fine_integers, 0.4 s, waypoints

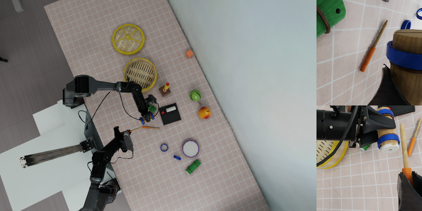R 250 -43 190, 57 28 -77, -12 -90 -41, 9. L 372 -8 95, -5 -77 -64, 13 -64 76, 38. Camera 407 -88 1199, 5 11 -99, 91 -42 0
24986,-4262,18955,-26331,3318,-7958,902,37185,-792,9503,22652,1227,-1295,3785

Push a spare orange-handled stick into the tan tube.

21420,-2084,12749,-27560,858,-6484,0,37182,-784,9494,22652,1227,-1295,2786
